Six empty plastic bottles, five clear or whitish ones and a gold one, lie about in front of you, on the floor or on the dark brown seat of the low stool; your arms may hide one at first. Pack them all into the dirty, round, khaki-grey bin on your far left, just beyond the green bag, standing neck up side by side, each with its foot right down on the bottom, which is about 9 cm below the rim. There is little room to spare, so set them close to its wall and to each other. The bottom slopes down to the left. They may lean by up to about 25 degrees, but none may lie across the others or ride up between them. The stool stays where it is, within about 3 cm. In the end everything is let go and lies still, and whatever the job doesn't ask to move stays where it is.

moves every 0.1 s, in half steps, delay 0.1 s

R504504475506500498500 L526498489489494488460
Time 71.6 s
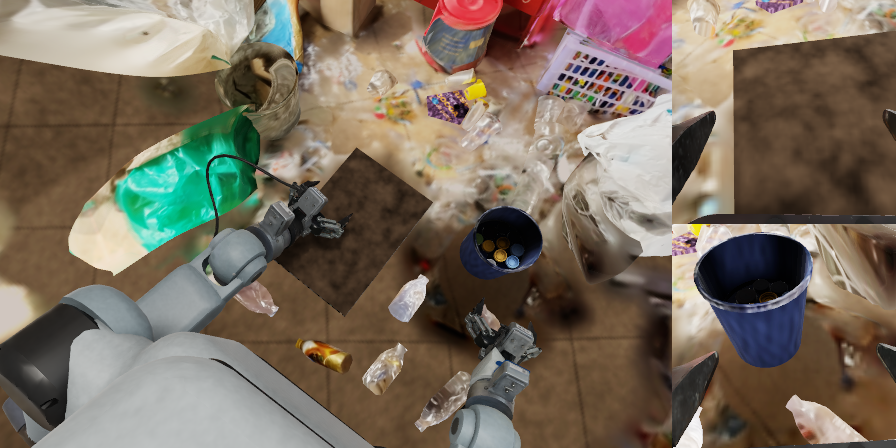C574 R588742277540557572588499452102e526686136 L503743337558558558569502428102e397691229

R509508450511498495500 L552494476479486478460
R511524429510498493500 L580496461466480473469e562526481
R510522427513500494500 L597500451459476473488e577528485
R508520438509500496500 L607506444456480480500
R506520449505500497500 L611514436451482486500
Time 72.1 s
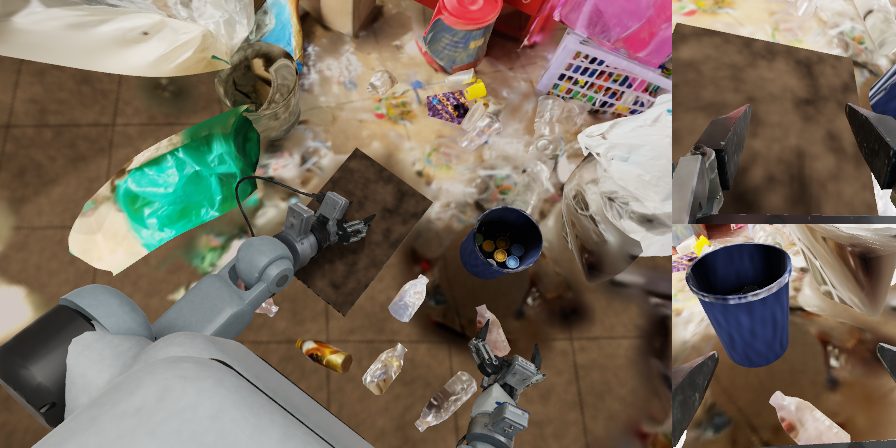C574 R590744263542546578588500452102e523679128 L522744326561562549578467446061e411697227

R504510475 L608522438450484491500
R499508488 L607528437450490496500e556532576
L601538436451494500500e552530591
L600544437451496503500
L595552437451496503500
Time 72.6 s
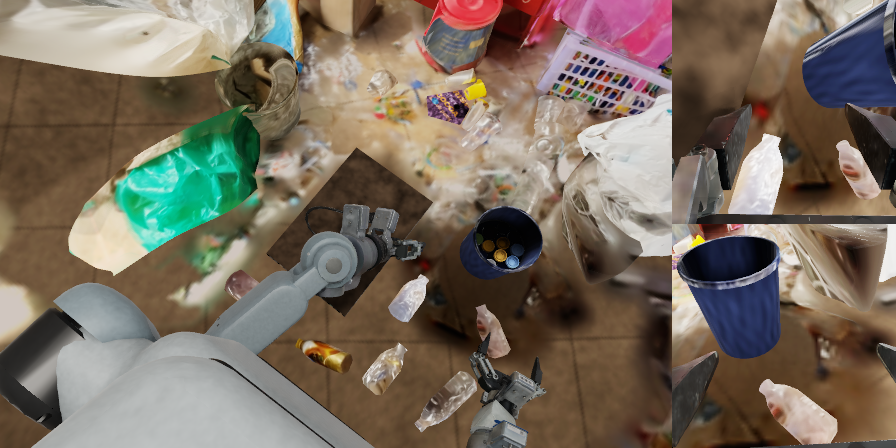C574 R591746260543544579588500452102e522676125 L548753309559578522581445477061e431703239

L594556439452496505500e560510595
L585566440453496506500e555504596
L580574443455496505500
L571578448460492506500
L567576450463490504500e546488573
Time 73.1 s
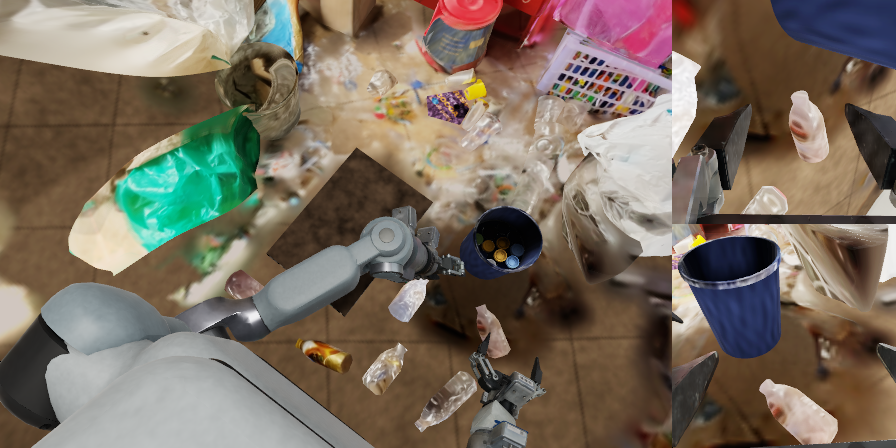C574 R591746260543544579588500452102e522676125 L571768293557581491582443507061e446704258

L556568458472490502500e535488563
L536568472480488507500
L527554476486490505500
L524540478490490503500e519490531
L512522489496494501500e506494523
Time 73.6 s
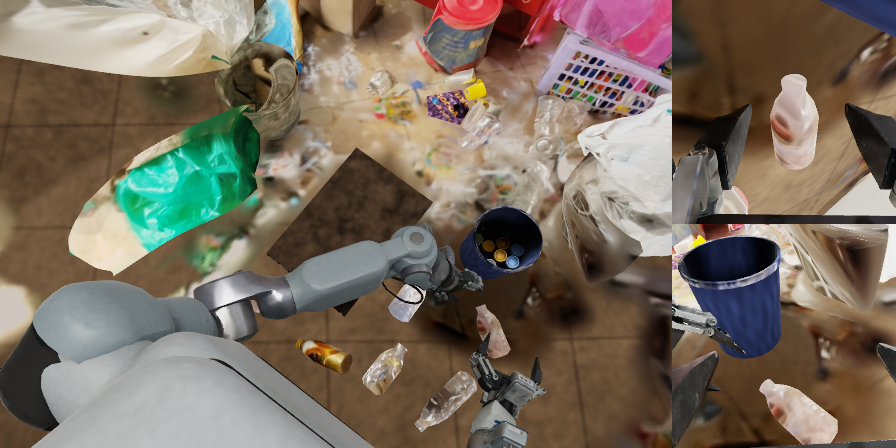C574 R591745260543544579588500453102e522676125 L582780285558579481581447525061e454702268

L499512498
L498502504
hold
hold
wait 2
L514518495500500500480
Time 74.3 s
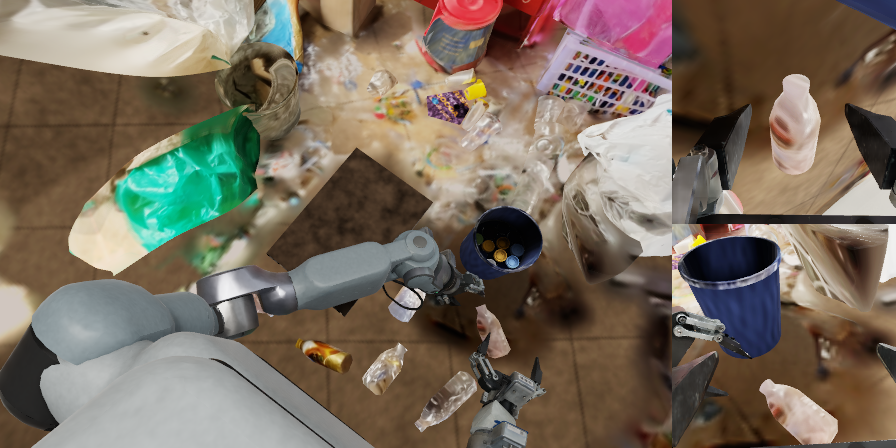C574 R591745260543544579588500453102e522676125 L582782284558579481581447526061e456701272

L526534489500502497480
L529540482500502497486
L522542487
L519536489
L515532494
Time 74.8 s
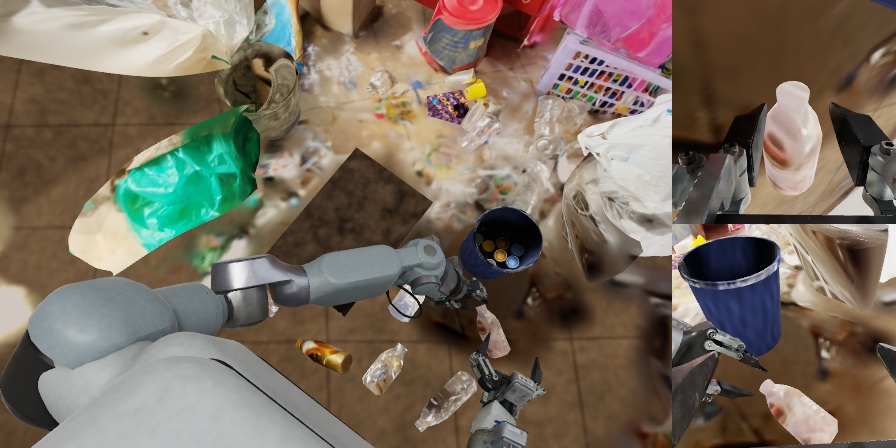C574 R591745260543544579588500453102e522676125 L589789282560578482579445526041e461698277

L511526495
L508522497
L508516497
L506514498
L503510500503502500460
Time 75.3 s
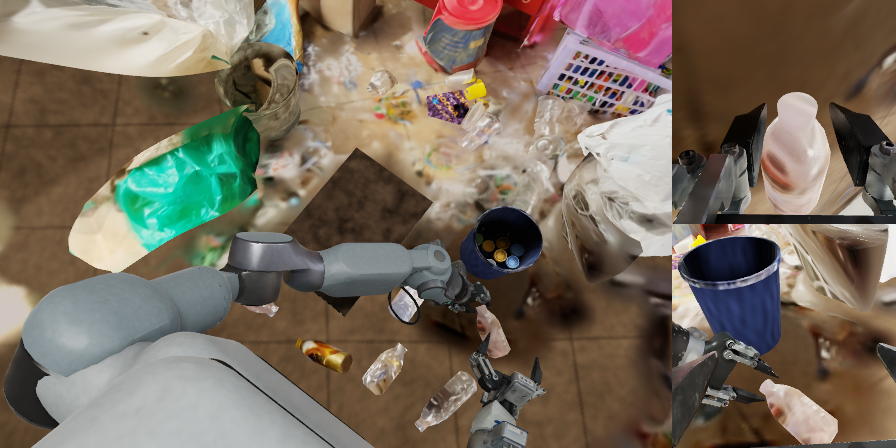C574 R591745260543544579588500453102e522676125 L592794280560578481580446527041e467693286

L498506501503502500460
L500502500500500500472
L500500497500500500479
L500500497500500500479
L500500497500500500479
L484484509505496497490
L468466520510492493490
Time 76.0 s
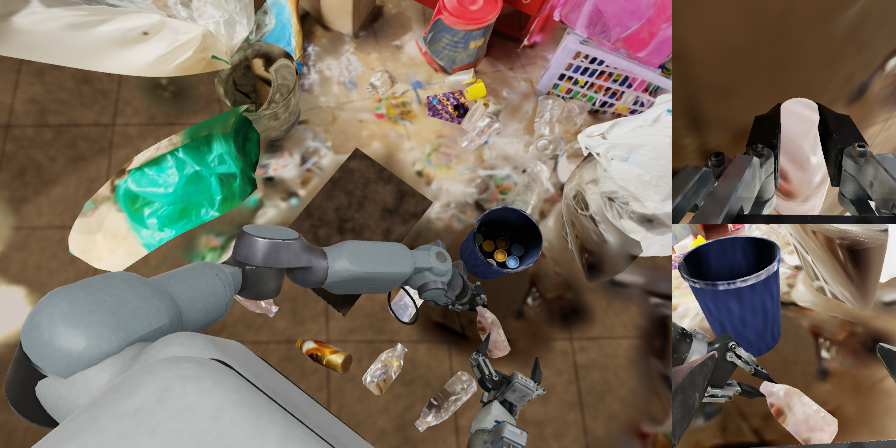C574 R591745260543544579588500453102e522676125 L592794282560578484579444526022e463692289

L444442532517490490490
L436420538522486489490
L431406541524484488490
L429402545526482489490
L428404554526482492490
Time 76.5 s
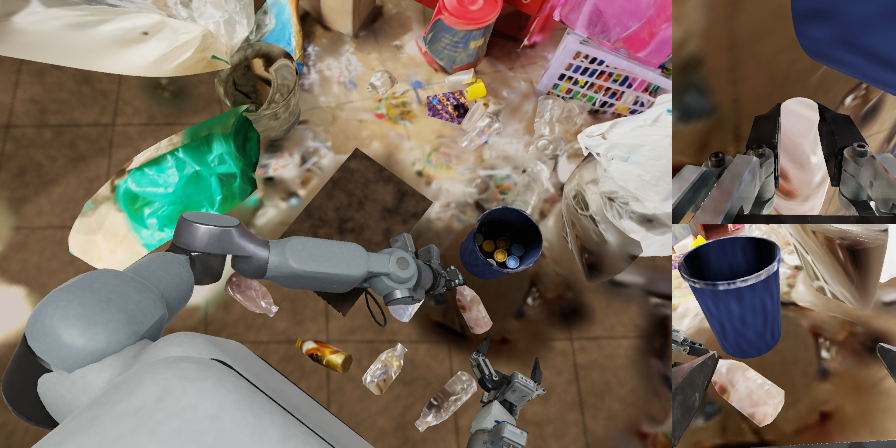C574 R591745260543544579588500453102e522676125 L573777298565575512571434524022e439693295

L428408558525482494490
L430412567525478497490
L428416568524478500490
L427420574524478500490e441494486
L427424576524478503490e444502473
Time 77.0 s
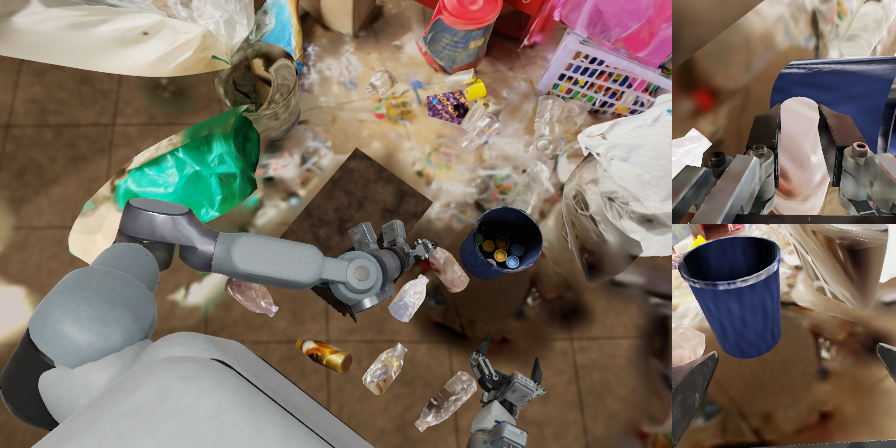C574 R591745260543544579588500453102e522676125 L553756318560567542567428520022e420689298

L423430579521474505490
L425428585522474507490
L427430588523476508490e471500484
L429432590523476508490e475510468
L423444589521474512490
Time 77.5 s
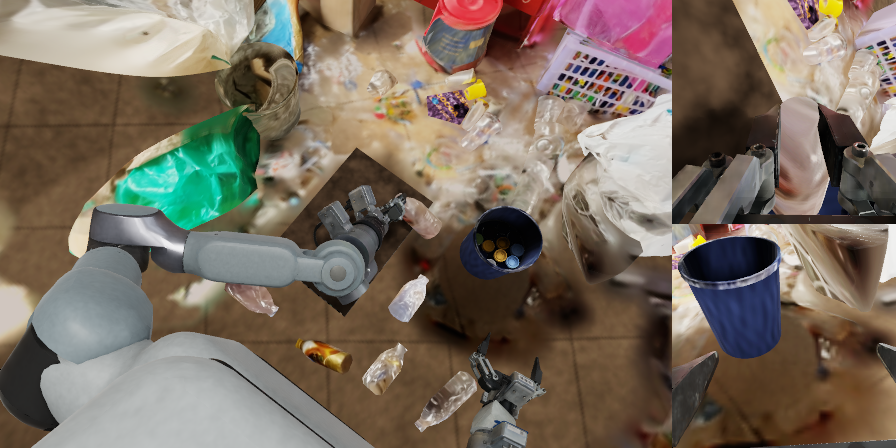C574 R591745260543544579588500453102e522676125 L533739341542560568568429520022e411688295

L424442593522476514490
L426440599522476514490e495508482
L424442600522476517490e500522466
L416456596518474519490
L415458602518474522490
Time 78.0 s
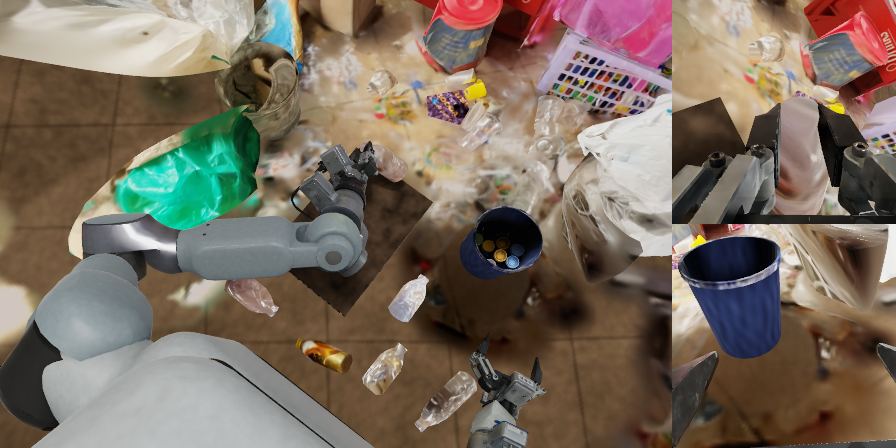C574 R591745260543544579588500453102e522676125 L515726363520550584573435521022e410690292

L417458605517476525490e520516486
L416458606518476526490e528524473
L408476599511474529490
L405480601509474533490
L406478606505476535490e537506511
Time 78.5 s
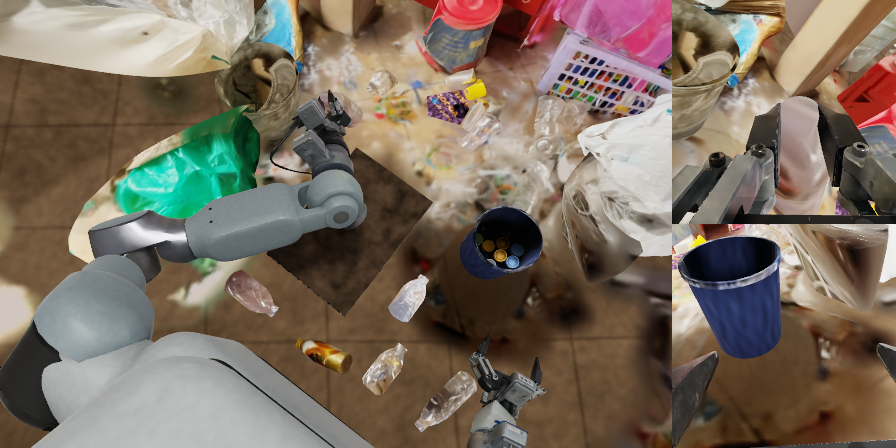C574 R591745260543544579588500453102e522676125 L493717389490538592582451529022e415691292

L401488602499474537490e547512504
L397510590485470538490
L395518584476468539490
L412524567474474528490e565496523
L426532548474478518490e565504505
